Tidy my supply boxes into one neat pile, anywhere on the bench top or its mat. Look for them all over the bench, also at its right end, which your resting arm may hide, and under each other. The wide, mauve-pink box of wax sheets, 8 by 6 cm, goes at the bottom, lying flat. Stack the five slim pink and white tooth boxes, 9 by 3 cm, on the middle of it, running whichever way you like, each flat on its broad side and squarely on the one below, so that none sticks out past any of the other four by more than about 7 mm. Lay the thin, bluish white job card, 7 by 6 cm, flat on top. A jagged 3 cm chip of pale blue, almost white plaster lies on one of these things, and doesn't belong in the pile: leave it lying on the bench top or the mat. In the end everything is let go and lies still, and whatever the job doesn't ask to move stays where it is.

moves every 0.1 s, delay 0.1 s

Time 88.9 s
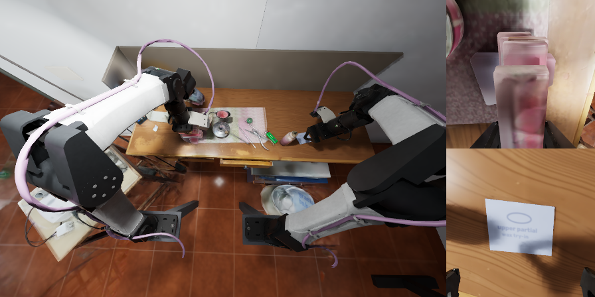C571 R598629308495599513594500535081 L459624312499600497501497400027

R498535506 L502501502
R498533503 L502505500
R498531502 L501507500
R498528502 L500508499
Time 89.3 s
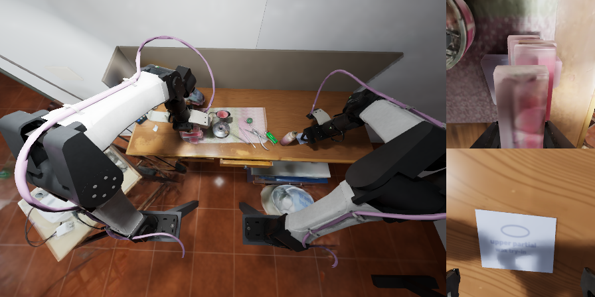C571 R598635309496599514594499534081 L460623313500600499501499400027

R498527502497501501500 L500509497
R497526501497501501500 L499511496
R497527499497500502500 L499511496
R497527499497500502500 L499511496
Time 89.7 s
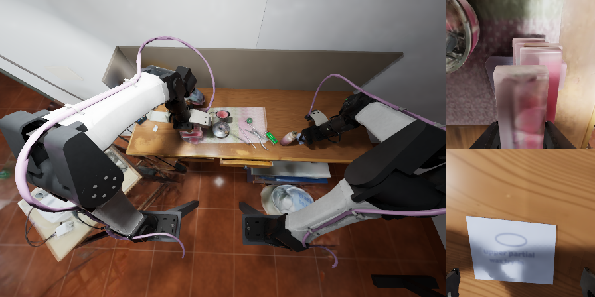C571 R599638310496599514594499534081 L460624314500600500501500400027

R497524499497500502500 L499510495
R497521499497500502500 L498509495
R497519499497500502500 L498508495
R497518498497500502500 L499507495
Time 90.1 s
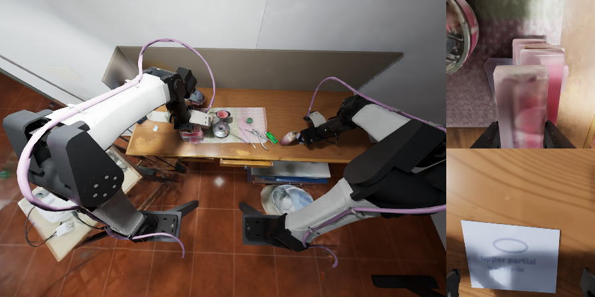C571 R599640310496599514594499534081 L460625314500600500501500400027

R496518498496500502500 L498507495
R496518497496500502500 L498507495
R496515498497500502500 L499506496
R498508499 L499504497
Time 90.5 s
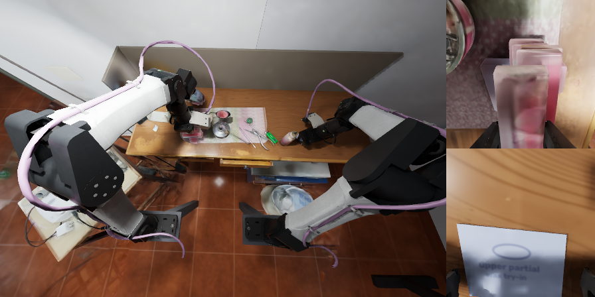C571 R598643310495599512594500533081 L460626313500600499501499400027

R498505500 L500502499
R498505500
R498505500
R498505500
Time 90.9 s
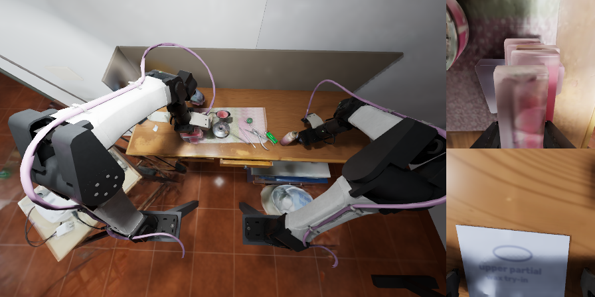C571 R598643310495599512594500533081 L460627313499600498501498400027

R498505500 L502499500
R498505500 L503498499
R498505500 L504498499
R498505500 L504499499
R498505500 L502499499
R498505500
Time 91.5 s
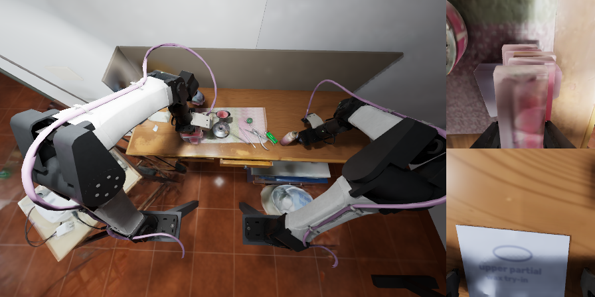C571 R598643310495599512594500533081 L461627312499600498500498400028

R498505500
R499505500
R499505500
R498505500
R498505500
R498505500
R498505500 L500499500500500500539
R498505500 L500499500500500500539
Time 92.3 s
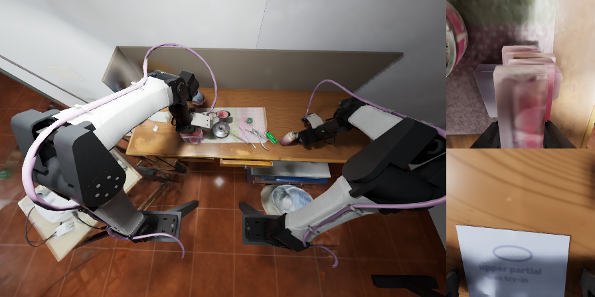C571 R598643310495599512594500533081 L461627312499600498500498400035

R498505500 L500499500500500500523
R498505500
R498505500
R498505500
R498505500
R498505500
R498505500
R498505500
R498505500 L499507500
R498505500 L499514500
R498505500 L498519500
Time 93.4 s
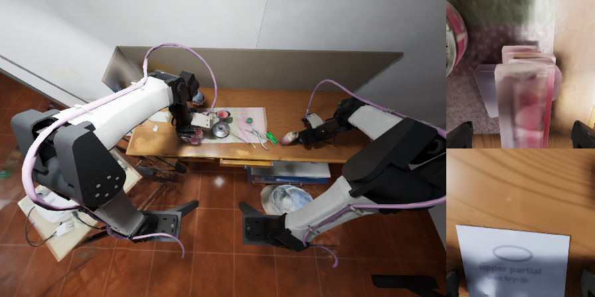C571 R598643310495599512594500533081 L461627312499600498500498400066

R498505500 L499519501
R498505500 L499518503
R498505500 L499517504
R498505500 L499517503
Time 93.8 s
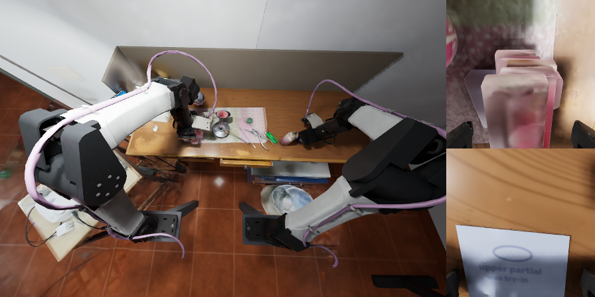C571 R598643310495599512594500533081 L461631311499600498500498400066

R498505500 L499516503
R498505500 L499516502
R498505500 L499515502
R498505500 L499512502
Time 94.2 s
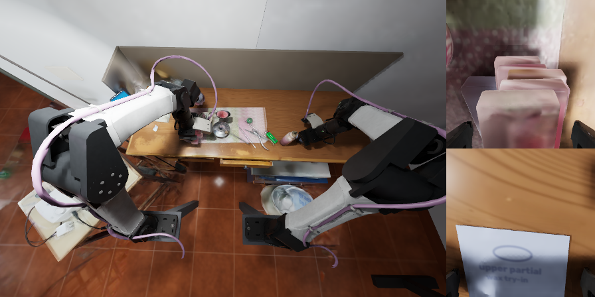C571 R598643310495599512594500533081 L461634312499600499500499400066

R498505500 L499509502
R498505500 L498508501
R498505500 L498507501
R498505500 L498507500
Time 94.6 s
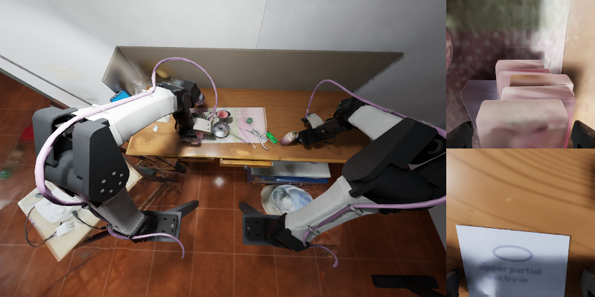C571 R598643310495599512594500533081 L461635312499600499500499400066

R498505500 L498506500
R498505500 L499504500
R498505500
R498505500
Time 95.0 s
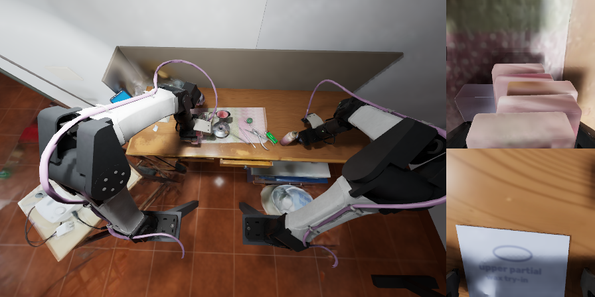C571 R598643310495599512594500533081 L461637312499600498500498400066

R498505500
R498505500
R498505500 L500499500500501500495
R498505500 L499499500500501500495
R498505500 L499499500500501500495
R498505500 L500500499500501500495
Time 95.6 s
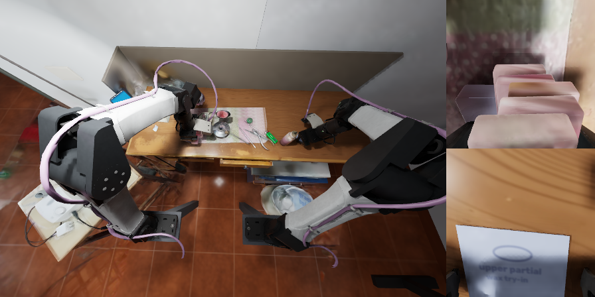C571 R598643310495599512594500533081 L461637312499600499500499400061

R498505500 L500500499500500500495
R498505500 L500499500500500500495
R498505500 L500499500501500500495
R498505500 L500499500501500500495
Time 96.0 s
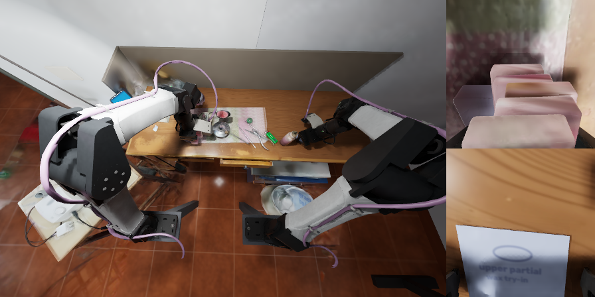C571 R598643310495599512594500533081 L461637312499600498500498400054

R498505500 L500499500501500500495
R498505500 L500498502501500499495
R498505500 L501497502501500499495
R498505500 L501497501501500499495
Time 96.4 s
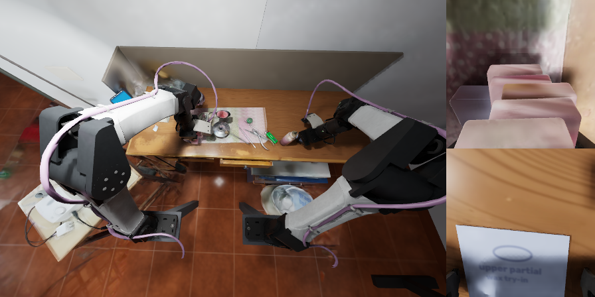C571 R598643310495599512594500533081 L461638311499600498500498400047

R498505500 L501497501500500499495
R498505500 L501497501500500499495
R498505500 L501497501500500499495
R498505500 L502497501500500499495
